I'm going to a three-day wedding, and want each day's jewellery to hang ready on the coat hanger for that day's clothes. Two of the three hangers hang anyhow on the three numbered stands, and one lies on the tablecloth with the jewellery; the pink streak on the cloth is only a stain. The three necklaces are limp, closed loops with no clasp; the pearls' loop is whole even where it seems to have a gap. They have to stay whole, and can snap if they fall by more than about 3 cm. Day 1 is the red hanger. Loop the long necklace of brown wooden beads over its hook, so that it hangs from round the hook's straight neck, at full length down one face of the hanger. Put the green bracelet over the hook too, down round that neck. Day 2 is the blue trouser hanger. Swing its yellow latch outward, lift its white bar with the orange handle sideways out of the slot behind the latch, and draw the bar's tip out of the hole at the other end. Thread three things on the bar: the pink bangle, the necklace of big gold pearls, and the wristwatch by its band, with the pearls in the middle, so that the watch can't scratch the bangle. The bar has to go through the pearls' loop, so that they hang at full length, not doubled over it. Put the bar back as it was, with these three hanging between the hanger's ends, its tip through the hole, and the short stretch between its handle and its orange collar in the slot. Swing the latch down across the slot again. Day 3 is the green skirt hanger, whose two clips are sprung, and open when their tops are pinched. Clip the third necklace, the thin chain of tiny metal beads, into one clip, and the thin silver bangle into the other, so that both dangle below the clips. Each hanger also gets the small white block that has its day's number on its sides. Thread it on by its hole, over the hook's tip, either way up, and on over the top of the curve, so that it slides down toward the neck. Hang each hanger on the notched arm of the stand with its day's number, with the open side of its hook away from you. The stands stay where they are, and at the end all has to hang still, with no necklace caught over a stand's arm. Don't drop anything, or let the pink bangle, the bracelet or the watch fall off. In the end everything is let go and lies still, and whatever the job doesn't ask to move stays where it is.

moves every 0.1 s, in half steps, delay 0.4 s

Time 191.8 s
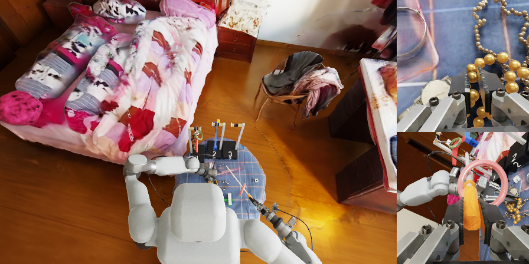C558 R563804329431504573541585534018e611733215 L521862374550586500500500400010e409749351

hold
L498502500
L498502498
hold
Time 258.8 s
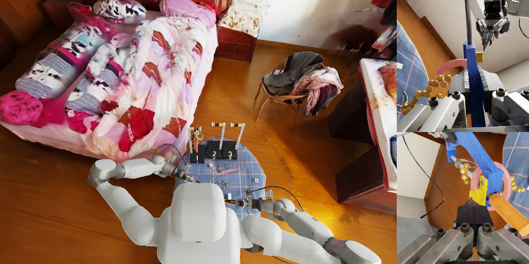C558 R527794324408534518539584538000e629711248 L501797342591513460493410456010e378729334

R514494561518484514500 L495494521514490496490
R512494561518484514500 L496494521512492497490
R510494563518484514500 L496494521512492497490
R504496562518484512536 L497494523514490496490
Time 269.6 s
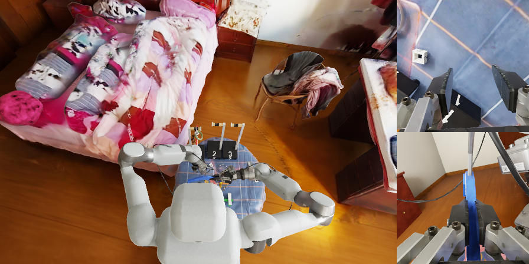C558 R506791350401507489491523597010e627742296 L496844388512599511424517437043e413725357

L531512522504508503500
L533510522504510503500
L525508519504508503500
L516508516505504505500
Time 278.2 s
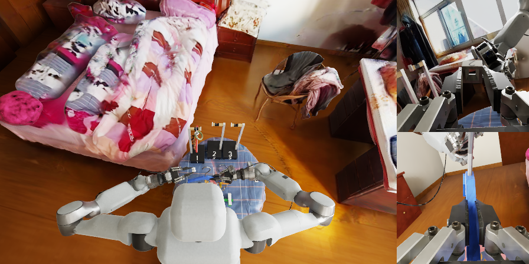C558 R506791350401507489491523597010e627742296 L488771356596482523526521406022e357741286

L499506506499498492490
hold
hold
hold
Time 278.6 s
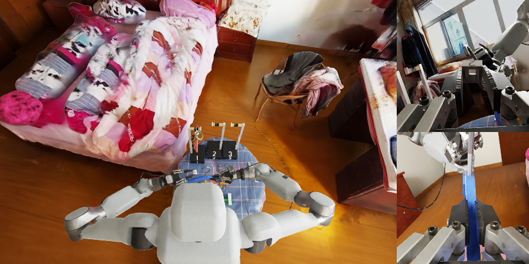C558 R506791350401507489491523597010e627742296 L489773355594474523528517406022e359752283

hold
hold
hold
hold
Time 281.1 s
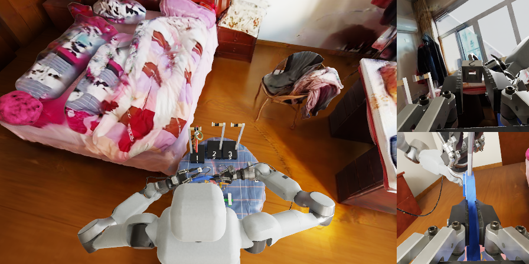C558 R506791350401507489491523597010e627742296 L497770357588465531537512408022e369772272

L515484506499504512500
L517484504498506520500
L517486504499508524500e484476520
L514488502500510530500e481470525
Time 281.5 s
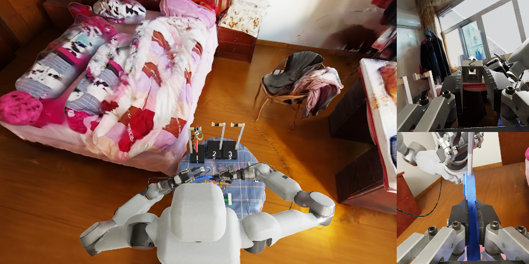C558 R506791350401507490492523597010e627742296 L500768357589468533538512408022e370773271

L512488501500510532500
L510490499500510534500
L510488499500510534500
L512490501500510534500
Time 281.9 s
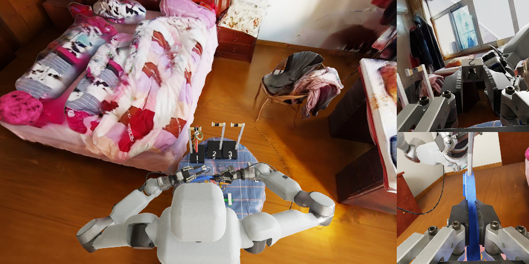C558 R506791350401507490491523597010e627742296 L503766359594484529531515406022e367769275

L512490501500510534500
L512492499500510534500
L512494499500510534500
L514496498500512532500
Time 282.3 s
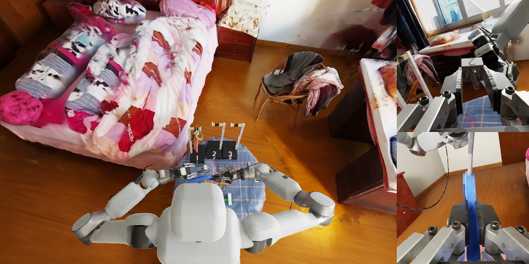C558 R506791350401507489491523597010e627742296 L505766359597509522520520404022e365764283

L514498498500512532500
L512498501500510534500
L512496501500510534500
L510494501502508520500e512470563
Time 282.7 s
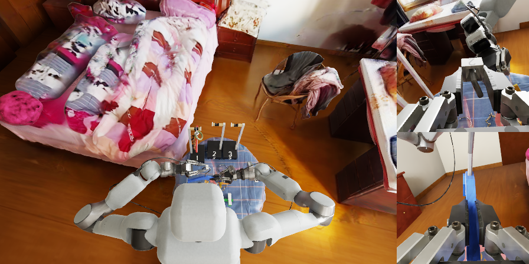C558 R506791350401507489491523597010e627742296 L507767358592536514507521403022e367762298

L506492501502504504500e499476524
hold
hold
hold
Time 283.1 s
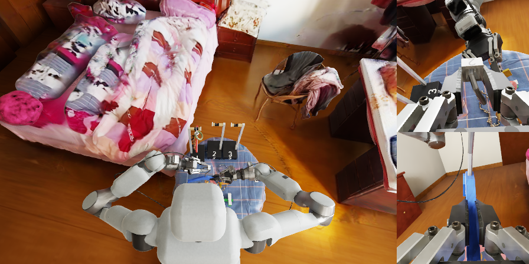C558 R506791350401507490491523597010e627742296 L509767358585552509497522402022e371760309

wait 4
L500500500500500500516
L500500500500500500516
L500500500500500500512
hold
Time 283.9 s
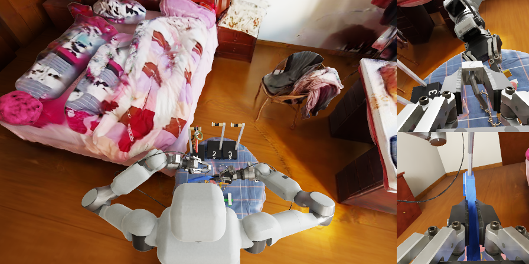C558 R506791350401507489491523597010e627742296 L509767358585552509497522402022e370759311

hold
hold
hold
L475484497
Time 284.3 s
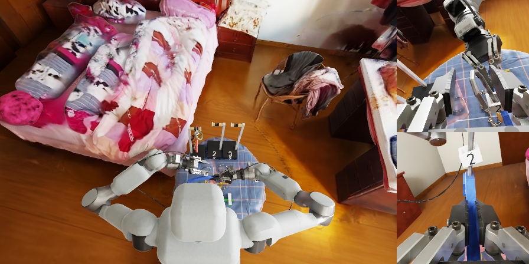C558 R506791350401507489491523597010e627742296 L509767358585552509497522402037e370759311

L449468496
L437460498
L443486479497500506500e456434451
L446510458491502511500e457430449
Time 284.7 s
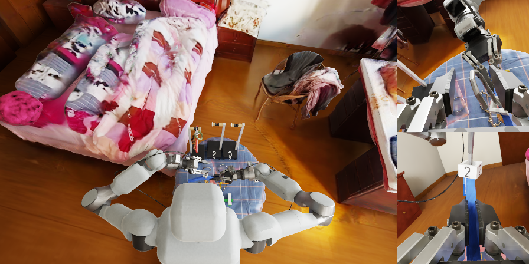C558 R506791350401507489491523597010e627742296 L507766357585552508497521402037e369756309

L459516463493502511500
L479532462493502511500
L493550457491502511500
L496564450488504514500
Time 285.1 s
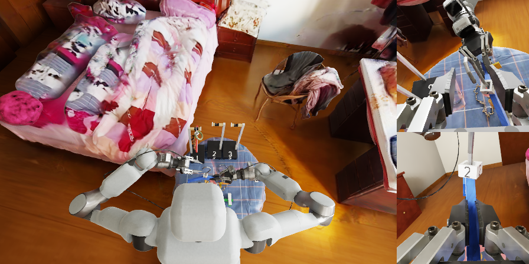C558 R506791350401507489491523597010e627742296 L495762354583555507496518402037e362748302

R505500507500508500490 L501566456488502514462
R510500513500516498490 L505568461489502511462e499494504
R515498510502518498490 L507568461491502511473e501494506
R513494508502518498490 L506570467494500513493
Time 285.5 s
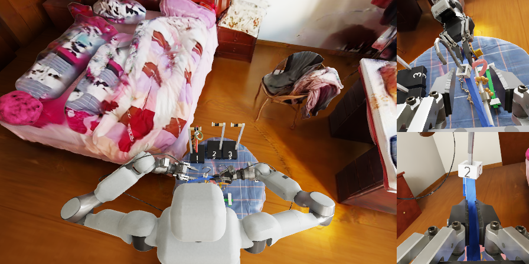C558 R506791350401507489491523597010e628742295 L492771346579562503494512401037e359743297

R511496509502518498490 L508570471494500513500
R511496507502518498490 L512570470491500511500
R511496507502518498490 L515572474493500511500
R513496506501518496490 L517574476495500511500e514514529
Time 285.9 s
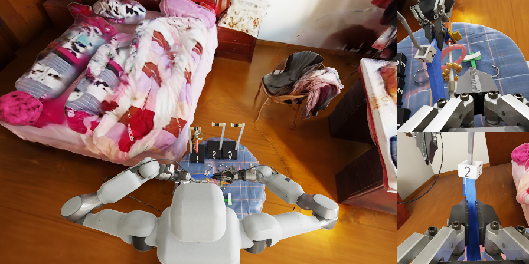C558 R508791354400509502504522598010e629739290 L493784340573568500494506400000e360744298

R513498504500518496490 L517572476493500509500e512498535
R511496505502518498490 L516572480495500511500
R511496507502518498490 L516572486495498511500
R511496507502518498490 L516572486495498511500
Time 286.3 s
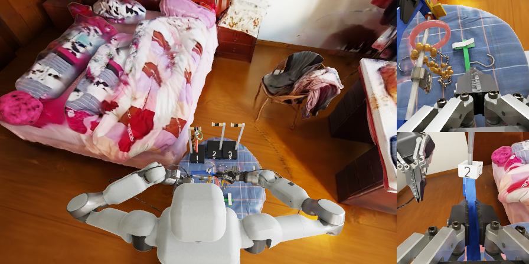C558 R511790358402512516518520596010e631735284 L495798337567574498495502400000e362747302

R511496507502518498490 L517574490497498512500e526482561
R509496507502518498490 L517574490497500512500e532486567
R509496507502518498490 L517572490497500510500
R507496507502518498490 L517574494497498510500
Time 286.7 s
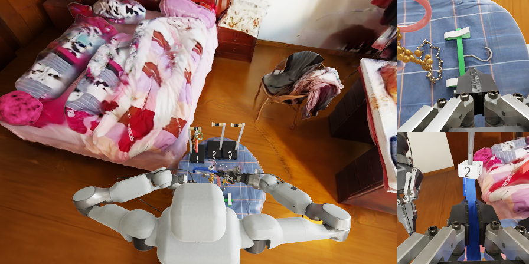C558 R514790361406514531534518592010e632731278 L499814334562579497497499400000e366746312

R507496509502518498490 L519574494497498510500e544504559
R505496509502516498490 L517574494499498510500
R508496513502520498490 L510544497499500506500
R508494519501526496490 L503518492e515482526
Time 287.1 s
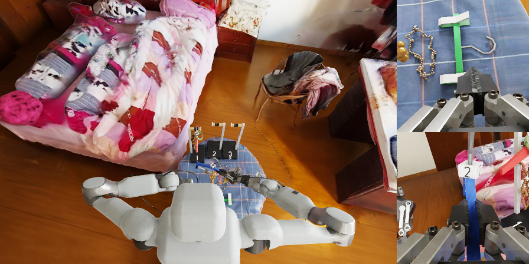C558 R516790364411515543545516588010e633728275 L502826333557582498499498400000e371746321

R506494519501528496490 Le511466527
R502492518501526496490
R500492520504526498490
R501492522504526498490 Le511472521
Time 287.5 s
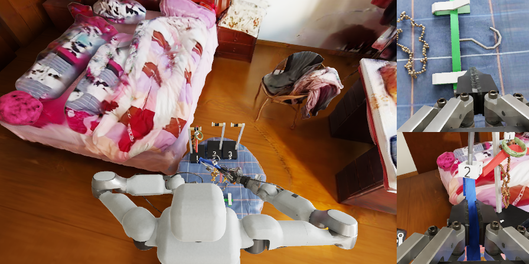C558 R519790370420517557559513579010e633726273 L504835333554584497500496400000e377746328

R497492523502526498490 Le513464527
R495492523501526496490
R491492525503524496490
R489492528504524498490 Le512472519
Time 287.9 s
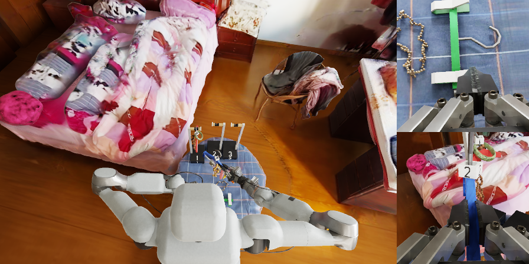C558 R521789376434519573575509565010e633727274 L504835333554584497500496400000e378742331

R490492530504526498490 Le517464524
R489492528504526498490e484568536
R488490530504526498490e479576539
R492488533504526498490 Le514474516
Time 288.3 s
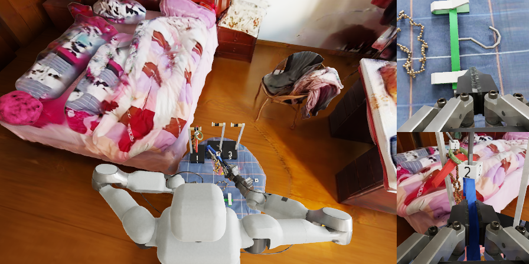C558 R522789383451519585587505549010e632734279 L504835333554584497500496400000e379737335

R490488517502514500490 Le517466522
R492488517504512500490 L496500500
R499492522504516498490
R493490523504516498490
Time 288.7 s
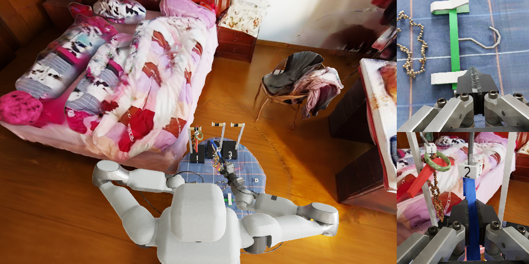C558 R522789390470520593595501530010e628746288 L504835333554584497500496400000e381733337

R498492514504510498490 Le518472518
R496490513504506500490 Le521466522
R502492514502508498490
R500490516502510498490
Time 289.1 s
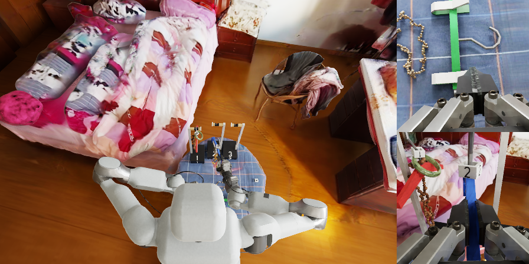C558 R521788394481519596598499520010e624755295 L504835333553585497500497400000e384728340

R500490516504510500490e479532513
R498490514504508500490e479534511 Le516478514
R500496514504510498490 Le520474516
R501494510502506498490
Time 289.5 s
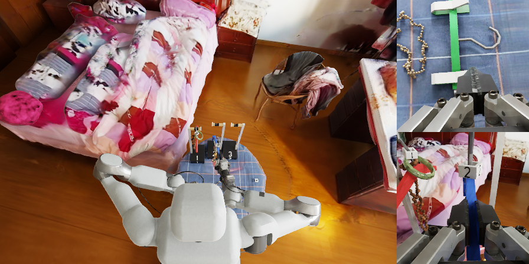C558 R521788396486519597599498515010e620760298 L504835333553585497500497400000e386724342

R500496504
R502494502
R502490502
R500490500
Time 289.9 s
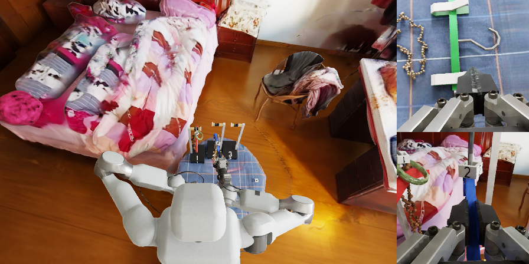C558 R521788399492518598600497509010e617764300 L504835333553585497500497400000e388722344

R500492500
R500492502
R500492502
R500492502
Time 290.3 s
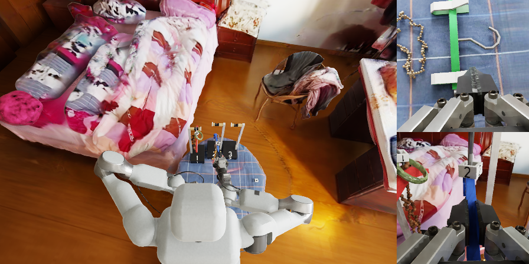C558 R521788399492519598600497509010e617765301 L504835333553585497500497400000e388722344

R502492502
R502492502
R500492502
R500492500
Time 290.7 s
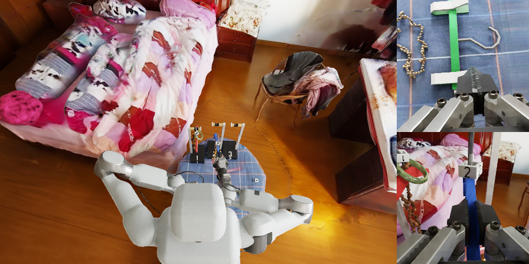C558 R521788399492519598600497509010e617765301 L504835333553585497500497400000e388722344

R500492500
R500494500
R500494500
R500494500
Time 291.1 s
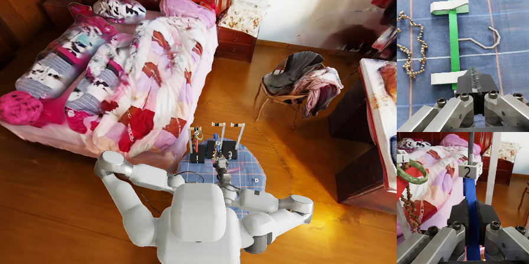C558 R521788399492519598600497509010e617765301 L504835333553585497500497400000e388722344

R500494500
R500494500
R500496500
hold
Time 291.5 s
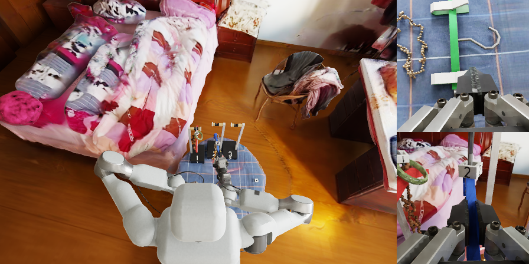C558 R521787399492518598600497509010e617765301 L504835333553585497500497400000e388722344

hold
hold
hold
hold
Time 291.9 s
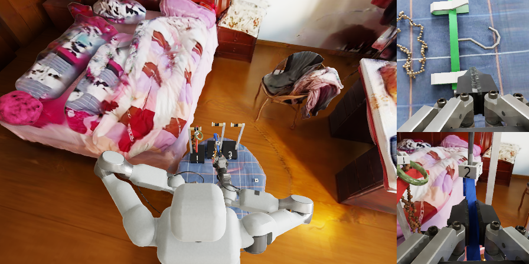C558 R521787399492518598600496509010e616765301 L504835333553585497500497400000e388722344

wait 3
R499500526
R496500551
R498498567
R498500567
R498500569e478520517
R496500567e476524517
R500504563
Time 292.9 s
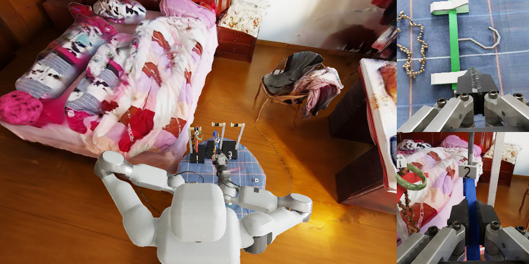C558 R520787408491518598599497510010e614766304 L504835333553585497500497400000e388722344

R501506554
R501500544
R504510530
R504520520
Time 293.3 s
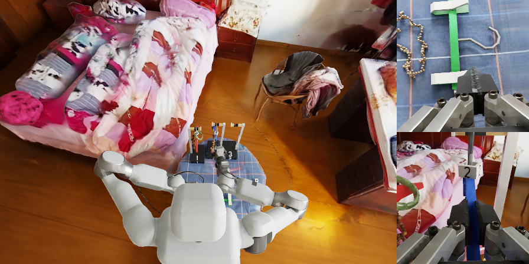C558 R519787419491518598599497510010e611768307 L504835333553585497500497400000e388722344

R504524514
R501518506
R500518502
R500518500
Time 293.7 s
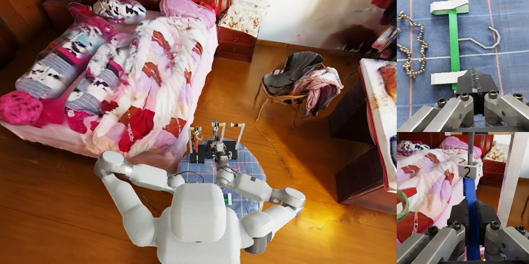C558 R520787425492517598600496509010e610769310 L504835333553585497500497400000e388722344

R502522500e495512493
R500522500e495514491
R502520502
R502516502
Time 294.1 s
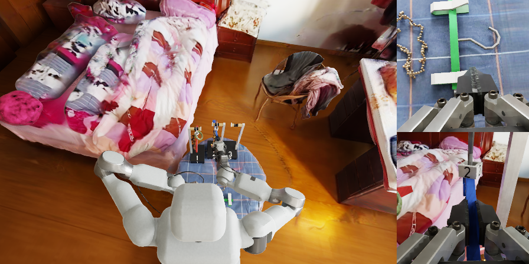C558 R521790426492517598600496509010e609770309 L504835333553585497500497400000e388722344

R502510502
R500506500
R498506500
R500506500
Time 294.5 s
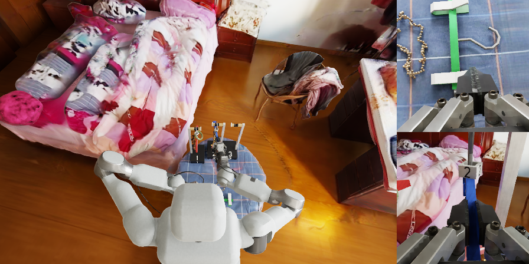C558 R521792427492517598600496509010e609771309 L504835333553585497500497400000e388722344

R500506500
R500506500
R500506500
R500506500
R500504500
R500504500
R500504500
R500504500
R500504498
R500504498498500500526
R500504500498500500526
R500502500498500500523
R500504498498500500508
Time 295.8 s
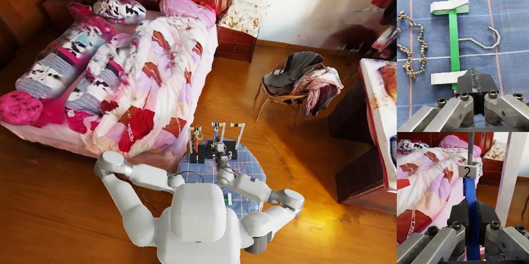C558 R521792427491517598600497509010e609771308 L504835333553585497500497400000e388722344

hold
hold
R498502498
R498502498
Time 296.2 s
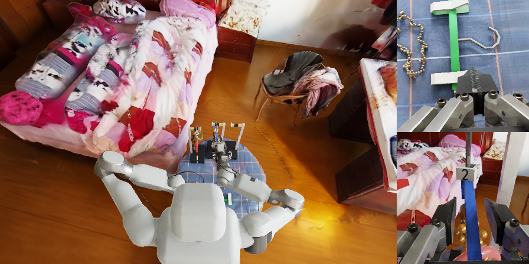C558 R521792427492518598600497509035e609771308 L504835333553585497500497400000e388722344

hold
hold
R500494470
R503486441
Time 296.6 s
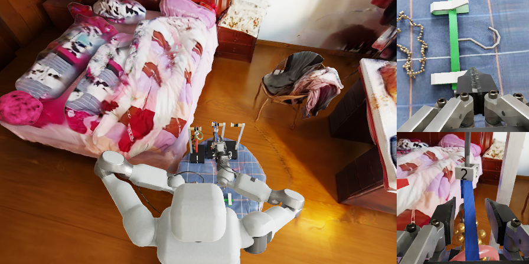C558 R521793427492518598600497509036e609771308 L504835333553585497500497400000e388722344

R503484423
R499492444 Le513484508
R501494445e514502466 Le515482510
R508494435e519498457
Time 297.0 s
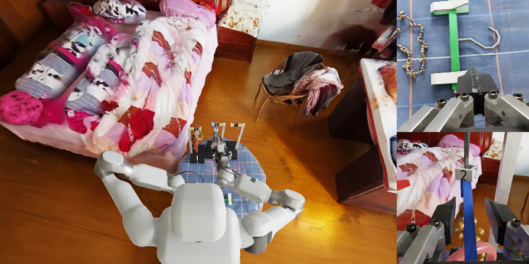C558 R522790422492518598600497508036e610770306 L504835333553585497500497400000e388721344

R509494422496498499500
R504494447
R515524472491492495500
R532552484483488492500 Le511488507
